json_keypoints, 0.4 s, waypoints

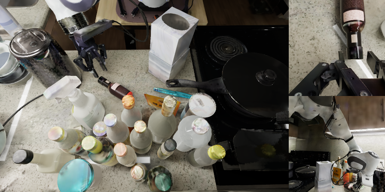R 566 -235 65, 44 31 -85, 81 -55 21, 45. Camera 936 -54 592, -45 0 -90, 0 100 0
{"arm": {"points": [513.4, -272.1, 166.3, 539.5, -217.3, 57.9, 591.7, -252.8, 71.8]}}

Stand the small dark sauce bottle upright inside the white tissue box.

{"arm": {"points": [521.2, -269.0, 167.3, 548.2, -212.3, 60.0, 600.4, -248.2, 73.8]}}
